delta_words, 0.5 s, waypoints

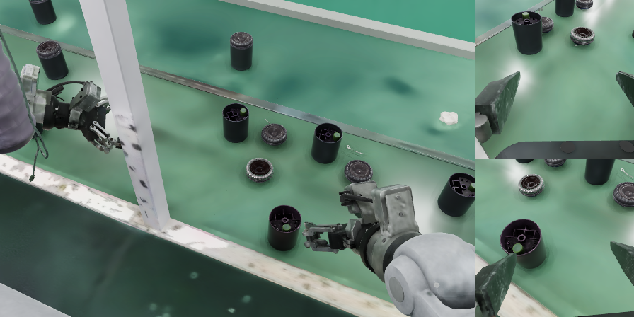R 159 658 428, -19 69 70, 96 -1 27, 88. L -194 676 659, 91 39 13, 14 -1 -99, 88. Camera 790, 0 76 65, 100 0 0

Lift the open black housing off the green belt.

R left 35 down 16 away 5 tipnear 1 ccw 2 L right 29 down 15 near 9 tipaway 1 cw 4 tipright 2
